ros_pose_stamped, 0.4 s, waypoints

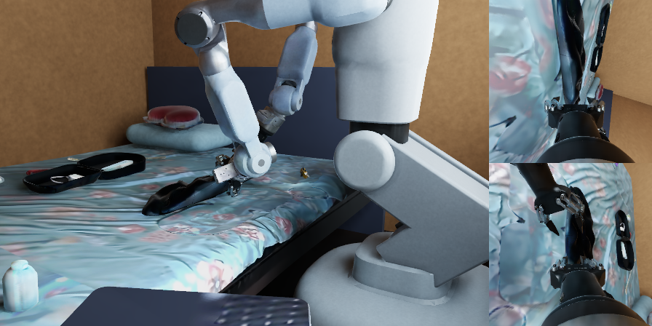R 492 -72 84, 54 21 -81, 83 0 56, 40. L 481 7 75, 72 -56 -40, 47 -3 88, 88. Camera -311 1142 433, 52 -83 -21, -85 -53 0
right_pose: {position: {x: 0.4919, y: -0.0723, z: 0.0836}, orientation: {x: 0.652, y: 0.694, z: 0.276, w: 0.133}}
right_gripper: {position: 0.0400}
left_pose: {position: {x: 0.4806, y: 0.0071, z: 0.0750}, orientation: {x: 0.698, y: 0.464, z: 0.172, w: 0.518}}
left_gripper: {position: 0.0877}

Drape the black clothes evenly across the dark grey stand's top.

right_pose: {position: {x: 0.4919, y: -0.0724, z: 0.0835}, orientation: {x: 0.651, y: 0.695, z: 0.276, w: 0.133}}
right_gripper: {position: 0.0000}
left_pose: {position: {x: 0.5163, y: -0.0215, z: 0.0557}, orientation: {x: 0.697, y: 0.463, z: 0.172, w: 0.520}}
left_gripper: {position: 0.0844}
